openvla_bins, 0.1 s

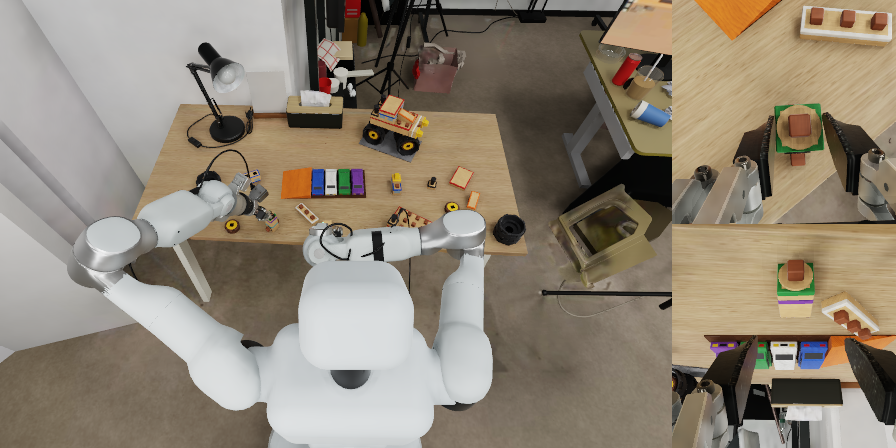R -32 13 1294, 0 -21 98, -100 1 0, 59. L -226 -33 1329, 32 14 94, 79 51 -35, 30. Camera 1177, -1 -55 -84

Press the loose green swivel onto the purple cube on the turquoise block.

128 128 128 128 128 128 146 128 128 129 127 128 128 47
